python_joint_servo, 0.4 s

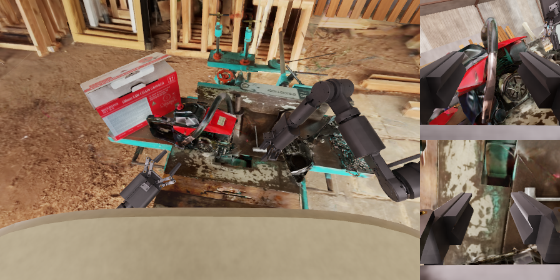R joints -50 75 64 -72 41 98 -66, 532 -220 102, 1 24 -97, 100 -3 0, 41. L joints -69 -94 109 -69 34 -55 9, 468 137 169, 72 -65 23, -53 -74 -42, 56. Torso joints 398. Base. Head 0 56. Camera 121 0 805, 56 0 -83, 0 -100 0
right.servo_j([-0.880, 1.313, 1.118, -1.253, 0.719, 1.710, -1.155])
right.gripper.move(0.041)
left.servo_j([-1.197, -1.646, 1.895, -1.197, 0.593, -0.968, 0.165])
left.gripper.move(0.056)
torso.move(0.398)
base.move(0.000, 0.000, 0.000)
head.move(0.000, 0.976)

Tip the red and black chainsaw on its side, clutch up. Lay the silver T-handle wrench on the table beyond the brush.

right.servo_j([-0.710, 1.329, 1.170, -0.831, 0.690, 1.589, -1.440])
right.gripper.move(0.042)
left.gripper.move(0.055)
base.move(0.000, 0.000, 0.001)
head.move(0.000, 0.974)
